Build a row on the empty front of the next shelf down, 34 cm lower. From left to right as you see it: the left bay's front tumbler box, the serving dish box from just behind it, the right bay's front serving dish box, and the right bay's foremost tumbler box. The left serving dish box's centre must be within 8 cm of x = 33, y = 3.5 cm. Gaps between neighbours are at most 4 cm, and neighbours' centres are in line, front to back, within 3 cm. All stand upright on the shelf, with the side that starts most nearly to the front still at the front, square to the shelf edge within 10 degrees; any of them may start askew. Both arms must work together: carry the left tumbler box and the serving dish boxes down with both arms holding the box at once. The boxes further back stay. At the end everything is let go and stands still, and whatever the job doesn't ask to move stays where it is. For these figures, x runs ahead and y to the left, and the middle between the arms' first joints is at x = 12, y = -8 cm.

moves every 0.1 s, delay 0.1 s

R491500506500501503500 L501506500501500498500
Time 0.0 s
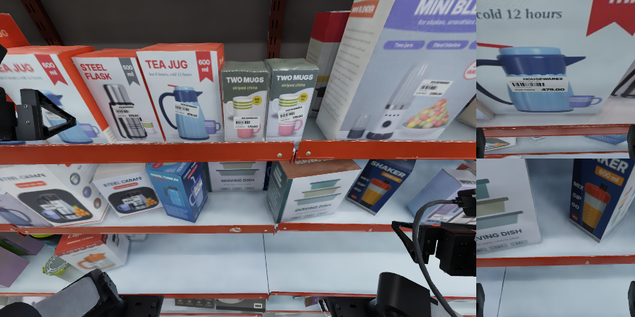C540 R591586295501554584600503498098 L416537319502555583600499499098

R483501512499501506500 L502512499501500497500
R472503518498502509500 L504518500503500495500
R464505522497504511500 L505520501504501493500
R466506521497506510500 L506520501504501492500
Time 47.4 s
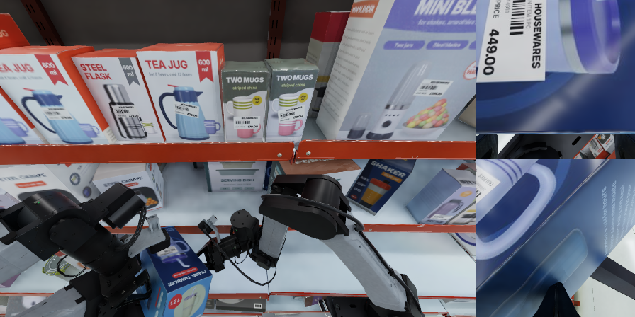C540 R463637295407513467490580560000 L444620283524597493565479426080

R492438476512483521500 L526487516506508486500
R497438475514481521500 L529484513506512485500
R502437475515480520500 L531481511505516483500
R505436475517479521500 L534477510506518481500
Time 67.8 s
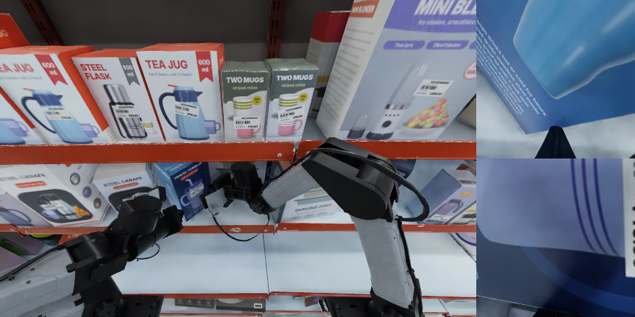C540 R471625356418537544478409535000 L455622329525557578587451507000

R493509499 L504507494498503499500
R493508499 L504508494498503499500
R493509499 L503508495498503500500
R494509500 L502509495497502500500
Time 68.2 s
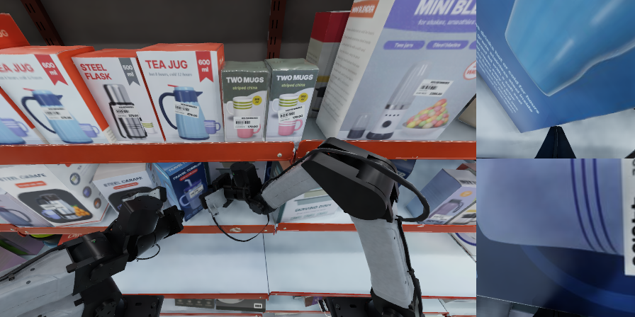C540 R470625356418537543478409535000 L456622329526557578587451507000

R495509501 L502509495498502500500
R495509501 L502508495498502499500
R495509501 L502507495498502499500
R495509501 L502508495498502500500
R495509501 L502508495498502500500
R496508500 L502508495498502500500
R498508499 L501508496498502500500
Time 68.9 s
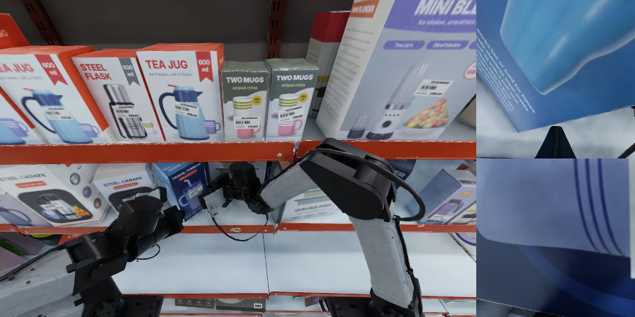C540 R469625356418537543477409534000 L456622329527557578587450506000

R499506500 L501508496498502500500
R500505501 L501508496498502500500
R500505501 L501508495498502500500
R500504501 L501508495498502500500
R500505501 L501508496498502500500
R500504501 L501509496498502500500
R500504501 L501508495498502500500
R500504501 L501508495498502500500
R500504501 L501508496498502500500
R500504501 L501509496497502500500
R500504501 L501509495498502500500
R500504501 L502508495498502500500
R504503500498504500500 L500509493498501501500
R508502498497508501500 L499509492498500502500
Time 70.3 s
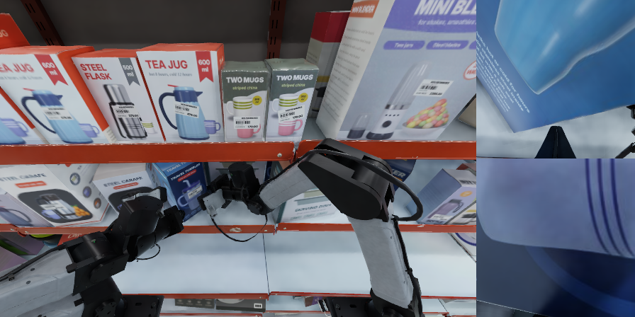C540 R469626355418537543476409534000 L456622328527557578587450506000

R515499493494514503500 L494510490498496504500
R522496488490519505500 L490510491499493505500
R527489483487522508500 L485508495501489506500
R528473484488524512500 L482506499502487507500
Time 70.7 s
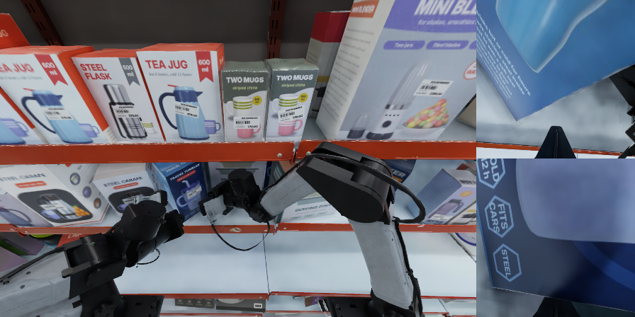C540 R472631351422542547479412542000 L456623326524558578588453508000

R530466484488525516500 L479506503503484509500
R532467483487526517500 L478504507503483509500
R535472484486526518500 L478500511505482509500
R536474484486525518500 L481495515507482507500
